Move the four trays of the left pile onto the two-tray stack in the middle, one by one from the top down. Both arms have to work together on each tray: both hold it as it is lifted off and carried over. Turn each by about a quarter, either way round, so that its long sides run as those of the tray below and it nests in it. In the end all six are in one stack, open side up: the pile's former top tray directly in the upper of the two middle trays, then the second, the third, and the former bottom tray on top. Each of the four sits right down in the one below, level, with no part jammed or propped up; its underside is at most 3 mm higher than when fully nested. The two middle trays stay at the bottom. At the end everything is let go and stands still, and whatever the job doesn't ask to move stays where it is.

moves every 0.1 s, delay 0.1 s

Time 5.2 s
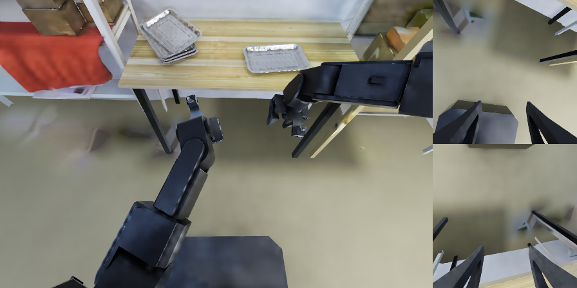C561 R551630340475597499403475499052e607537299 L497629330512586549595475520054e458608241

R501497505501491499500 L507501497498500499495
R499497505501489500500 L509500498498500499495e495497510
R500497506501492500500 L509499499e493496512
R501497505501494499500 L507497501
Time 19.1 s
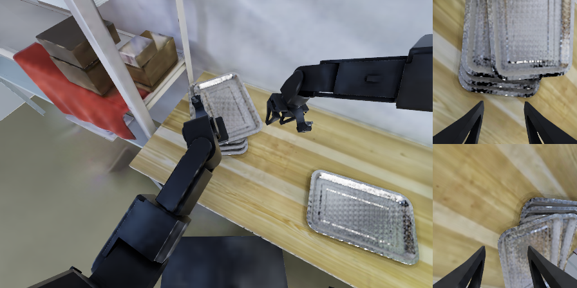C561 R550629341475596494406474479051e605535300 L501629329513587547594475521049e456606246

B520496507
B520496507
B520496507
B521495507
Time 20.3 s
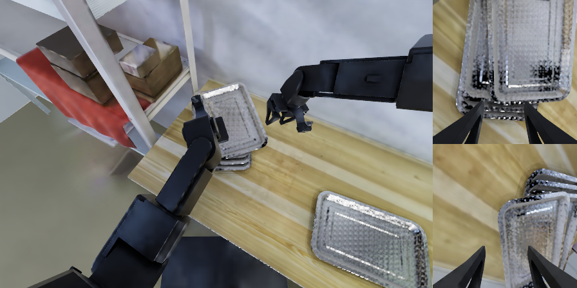C561 R550629341475596494406474479051e605535300 L501629329513587547594475521049e456606246

B521495508
B521495507
B521495507
B521495507
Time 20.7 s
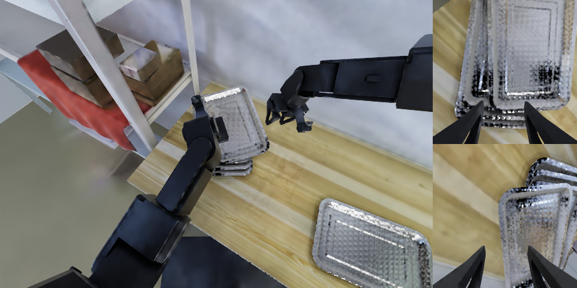C561 R550629341475596494406474479051e605535300 L501629329513587547594475521049e456606246

B521495507
B520495507
B520495507
B520495507
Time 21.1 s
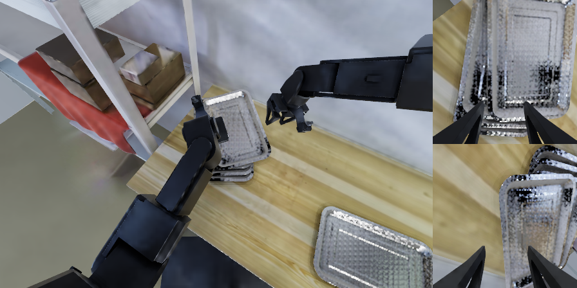C561 R550629341475596494406474479051e605535300 L501629329513587547594475521049e456606246

B520495507
B521495507
B521495507
B521495507
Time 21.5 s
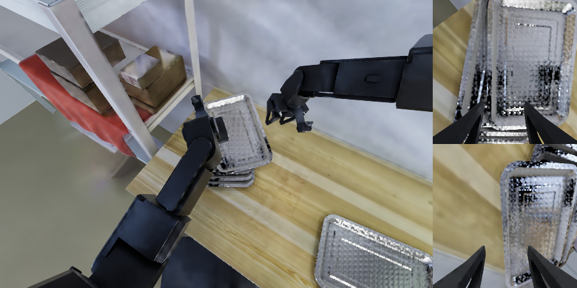C561 R550629341475596494406474479051e605535300 L501629329513587547594475521049e456606246

B521495507
B521495507
B520495507
B520495507
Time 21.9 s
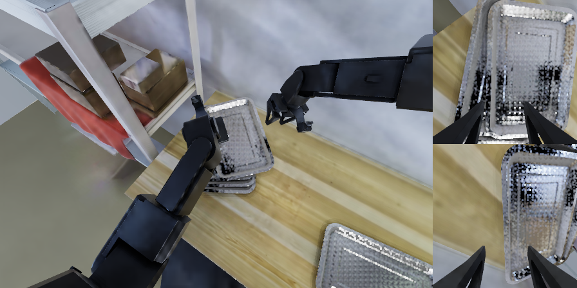C561 R550629341475596494406474479051e605535300 L501629329513587547594475521049e456606246

B520495507
B520495507
B521495507
B521495507
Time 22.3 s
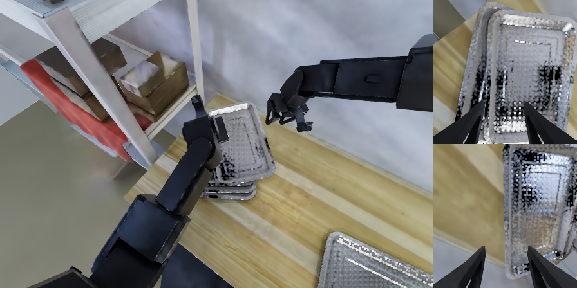C561 R550629341475596494406474479051e605535300 L501629329513587547594475521049e456606246

B516496505
B511498503
B506499501
hold
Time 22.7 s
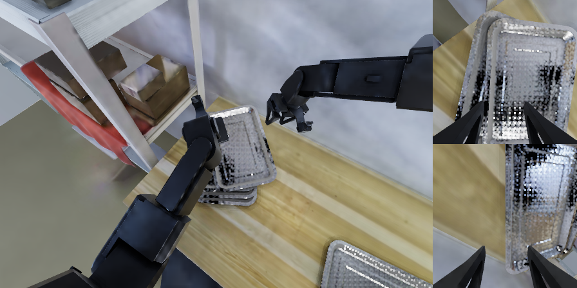C561 R550629341475596494406474479051e605535300 L501629329513587547594475521049e456606245

hold
hold
R494503504503501498495 L498507498502501497500
R488506507506502496495 L496514496504501495500
R477511508507501494494 L488526491506501495493
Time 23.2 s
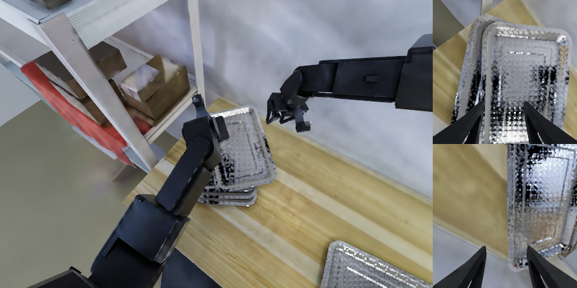C561 R550630343477597498405477481047e603535301 L502630331516585550594471518049e456607244

R474515508507500493500 L488536486506502493493
R480514501503499496500 L488527488502500497500
R494520497500500497500 L492524493
R505522501501502497500 L500520499501500499500e496499497
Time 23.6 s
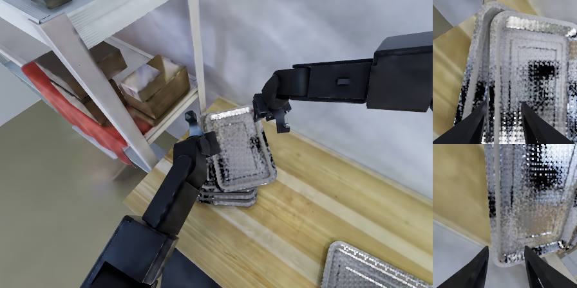C561 R540633347483598507403484479042e595538304 L498639328523579556592464514042e452609234

R505523501501502497500 L501522498e495499498
R501520498 L497521497499501501500
R499515499 L501515496
R501513499 L501512497
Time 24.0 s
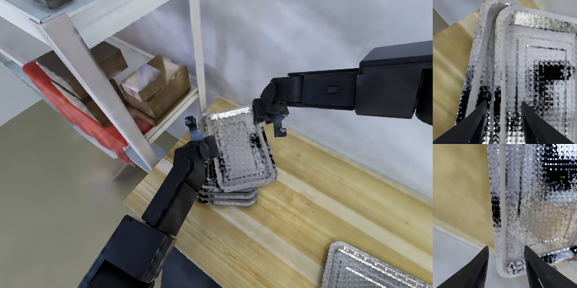C561 R541639348485599509403487481042e592542305 L498646329524578558592462513042e450608234

R503513498 L502510499
R503513497 L502511498
R502513497 L503510498
R501513497 L503510498
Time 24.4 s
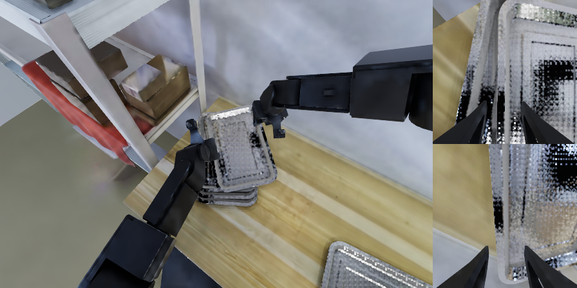C561 R542642349485599509403487481042e590544304 L498649328523578557592463513042e450608234

R502513497 L503510498
R502510496 L502507498
R501507496 L502503499
R500505496 L502500499e497499502
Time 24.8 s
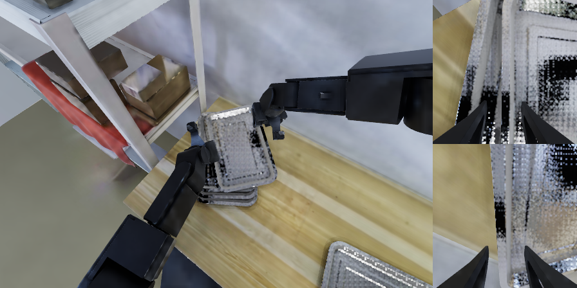C561 R542644349485599509403487482042e589545304 L498652328523579557592464513042e450608234

R500505496 L502500499e497499502
R500505496 L502499501
R500504496 L501498502
R500502498 L501498502
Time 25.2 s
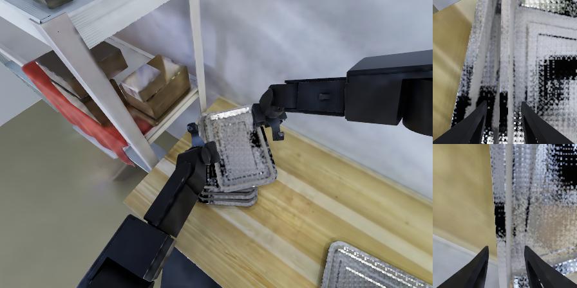C561 R542645349486599508403487481042e589546304 L498653327524579556592462514042e450608234

hold
hold
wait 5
R501501500500500500491 L502501500500500499492
R501502500500500500491 L503503501500500499492
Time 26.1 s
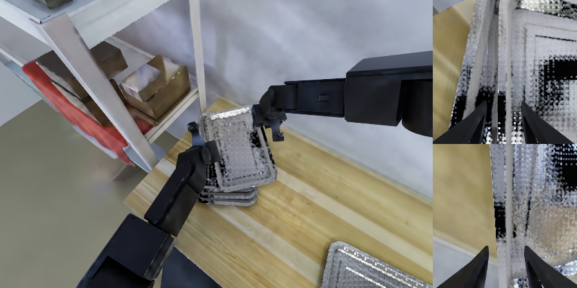C561 R542646348486599508403488481040e589546304 L499652328524579557592462513040e450608235

R501503500500500500485 L502504500500500500485
R500502501500500500489 L502503500500500500489
R501502501500500500490 L502502500500500499490
L502502500
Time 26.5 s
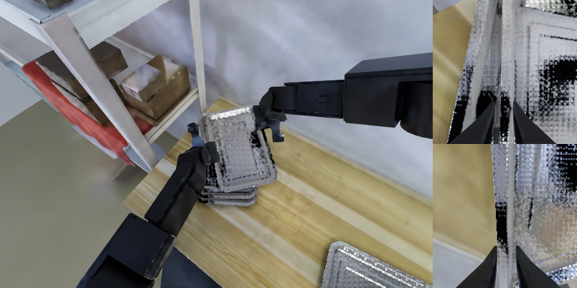C561 R542647348486599508403487481021e589547304 L498654328524579557592463513021e450608235

R501501500500500499481 L501501500499499500481
R501501500500500500483 L501502499499499500483
R500497500499500501486 L501496499499499501487e497498505
R501493500498500501486 L501491499497500502487e497498507
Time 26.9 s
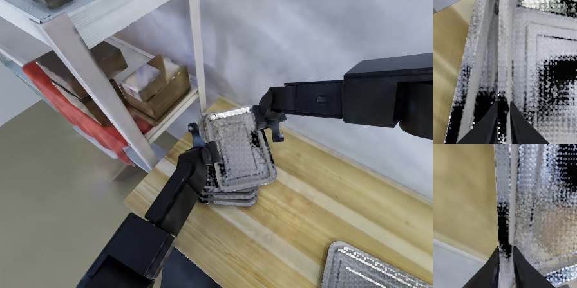C561 R542647349486599508403487481015e588547304 L499654328524578557592462514015e450608235

R500487500497500503486 L502480500497501502487
R501481502496500504490 L501472500497500503490
R501478498496500506490 L502466497498501504490
R502476496497501506490 L503464496500501504490
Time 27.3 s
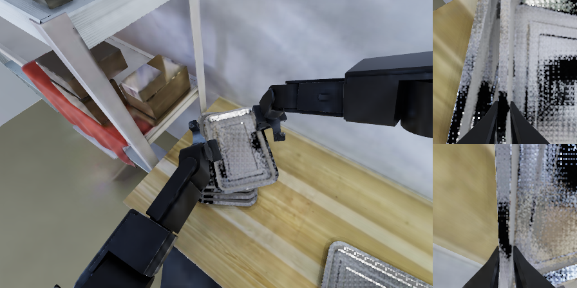C561 R542645347483599502403484480016e589546304 L499649326519585549593468518015e450608238

R503482495498501504490 L503474497
R502487493498501503490 L504481494502501501490
R501490489498501503490 L502484490500501501490
R502490488498501503490 L504485489
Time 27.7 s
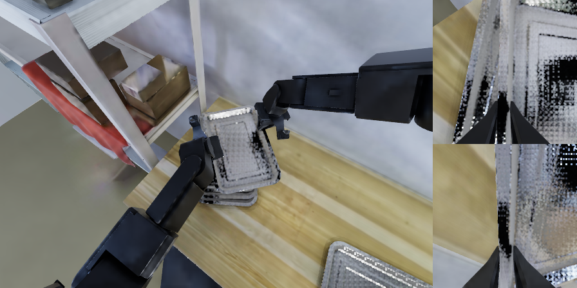C561 R542641344479598498404479481016e593544303 L498643323516587546594473519015e449607239

R501491489498500503490 L503486490502501500490
R500492492498500503490 L503487493
R501493492 L503488494502501500490
R501493492 L502489493
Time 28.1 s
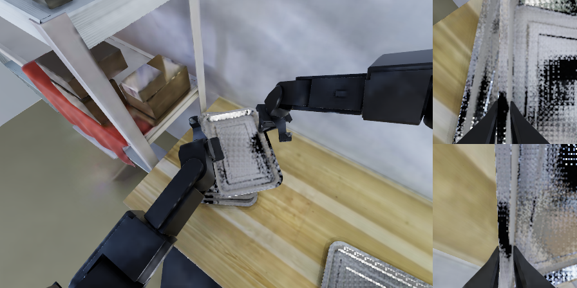C561 R542640341477597497404477481016e596543302 L499641320515588545595474519015e448607239

R501493491 L503490492501501500490
R500494491498500503490 L503489492
R501494492498500503490 L504490494
R502494495 L503492496
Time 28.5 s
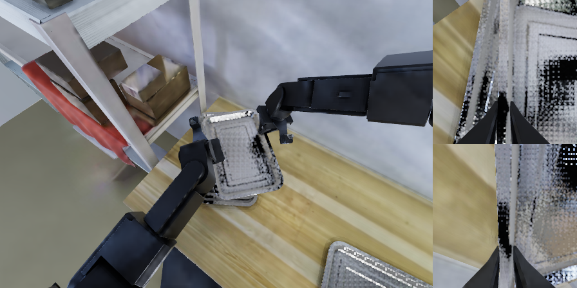C561 R542640339476597496405476482015e597543302 L499639318514588545595475519015e448607238

R501494496 L502493497
R501495497 L502493498
R501495497 L502494498
R501495497 L502493498
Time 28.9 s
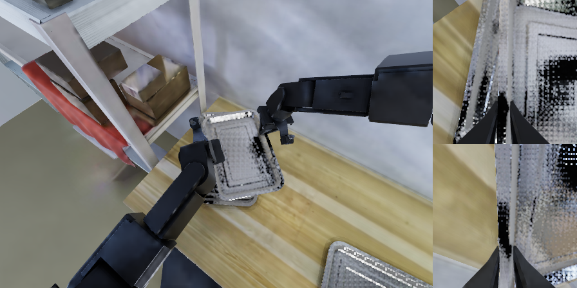C561 R542640338476597496405476481015e598543302 L499639317514588545595475519015e448607238

R501495498 L502494499
R501495499 L501496500
R500497500 L500498500
R500498500
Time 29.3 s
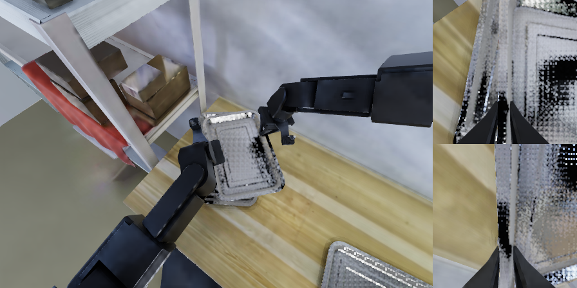C561 R543639337475597495405475482016e599542301 L499638316515588545595475518014e448608237

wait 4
B501499495
B500499489
B499498484
B498497481
B497496480
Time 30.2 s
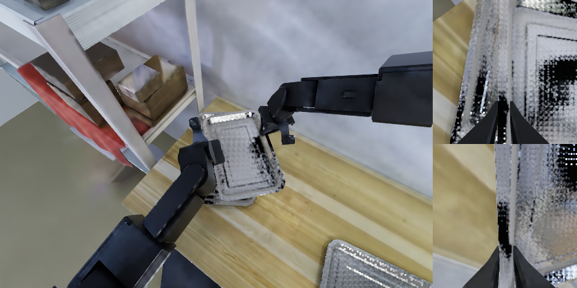C561 R543639337475597495405474482016e599542301 L499638316515588546595475518014e448608237

B496496480
B496496481
B495496481
B495497481
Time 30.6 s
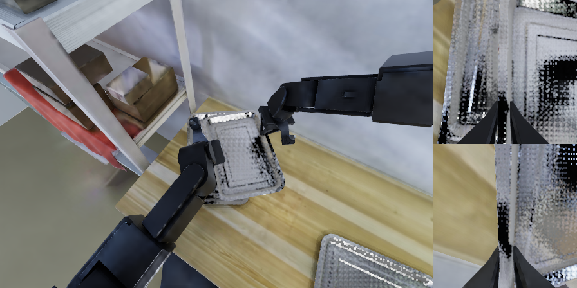C561 R543639337475597495405474482016e599542301 L499638316515588546595475518014e448608237

B495497481
B495497481
B494497480
B494497480
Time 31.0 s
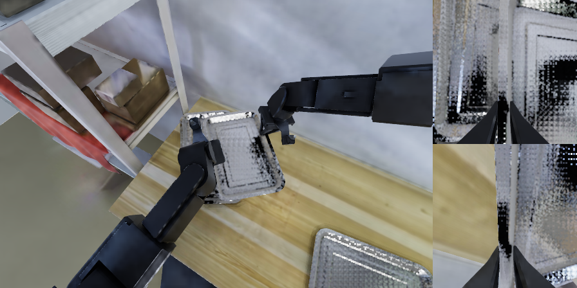C561 R543639337475597495405474482016e599542301 L499638317515588546595475518014e448608237

B494497480
B494497480
B495497481
B495497481
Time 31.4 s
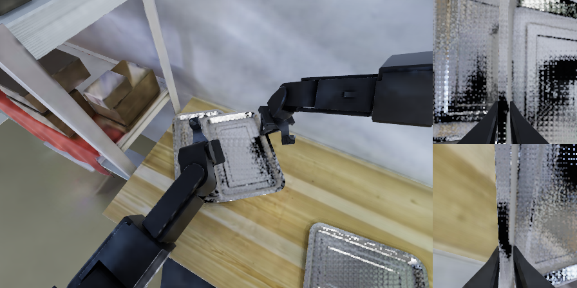C561 R543639337475597495405474482016e599542301 L499638317515588546595475518014e448608237

B495497481
B494497481
B494496481
B494496480
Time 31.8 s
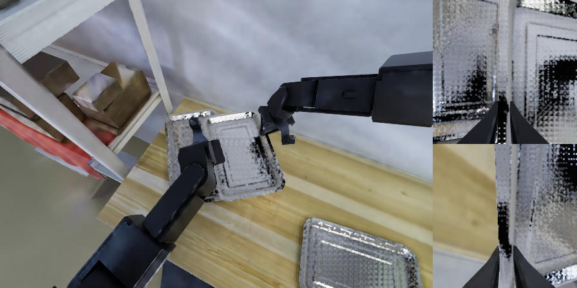C561 R543639337475597495405474482016e599542301 L499638317515588546595475518014e448608237

B494496480
B495497480
B495497480
B495497481
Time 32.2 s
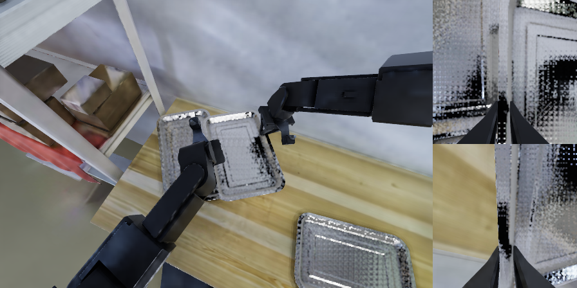C561 R543639337475597495405474482016e599542301 L499638317515588546595475518014e448608237

B494497481
B494497481
B494496481
B495496480
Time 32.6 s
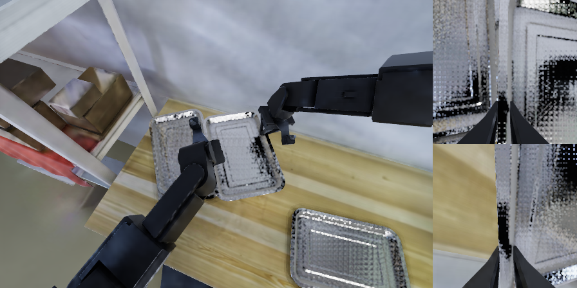C561 R543639337475597495405474482016e599542301 L499638317515588546595475518014e448608237

B495496480
B495497480
B494497481
B494497481
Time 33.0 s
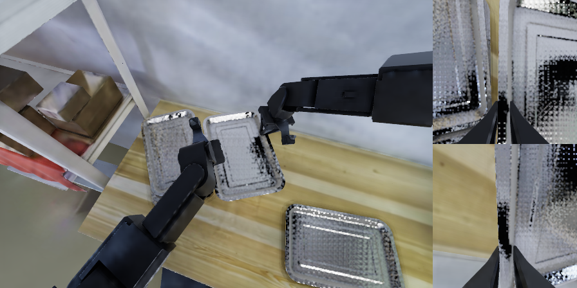C561 R543639337475597495405474482016e599542301 L499638317515588546595475518014e448608237

B494496481
B495496481
B495496480
B495496480
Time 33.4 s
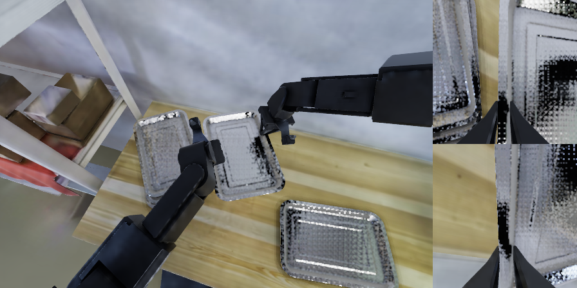C561 R543639337475597495405474482016e599542301 L499638317515588546595475518014e448608237

B495497481
B494497481
B494497481
B494496480
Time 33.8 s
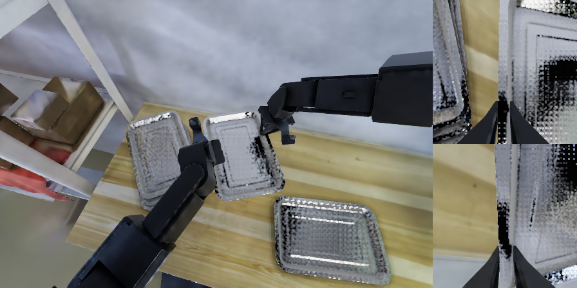C561 R543639337475597495405474482015e599542301 L499638317515588546595475518014e448608237

B495496480
B495496480
B495496480
B495496481
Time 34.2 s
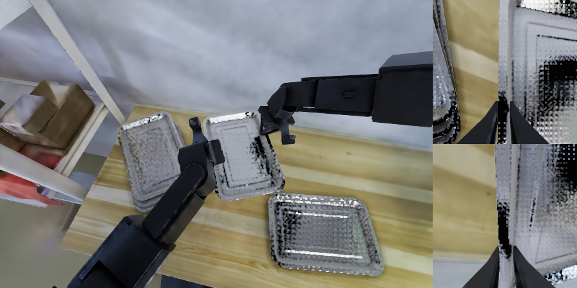C561 R543639337475597495405474482015e599542301 L499638317515588546595475518014e448608237

B494496481
B494497481
B494497481
B495496480
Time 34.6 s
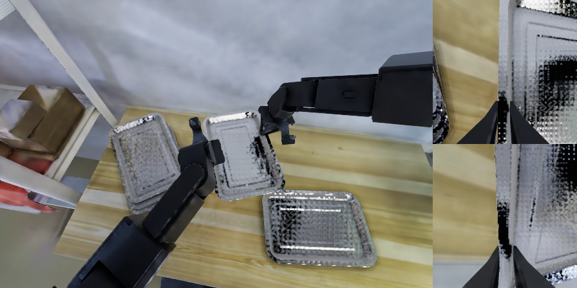C561 R543639337475597495405474482015e599542301 L499638317515588546595475518014e448608237

B495496480
B495496480
B495496480
B495496481
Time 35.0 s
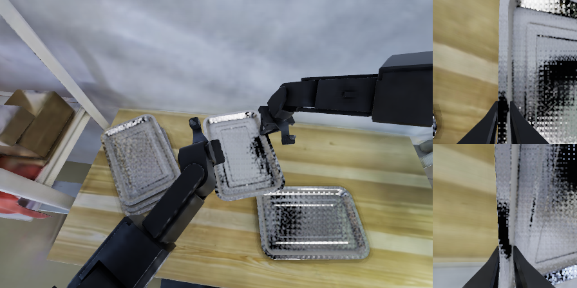C561 R543639337475597495405474482015e599542301 L499638317515588546595475518014e448608237

B495496481
B494496481
B494496481
B494496480
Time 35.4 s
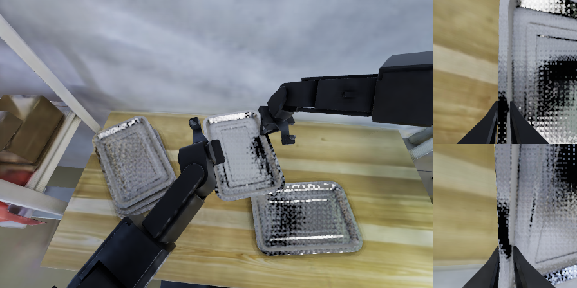C561 R543639337475597495405474482015e599542301 L499638317515588546595475518014e448608237

B495496480
B495496480
B495496481
B495496481
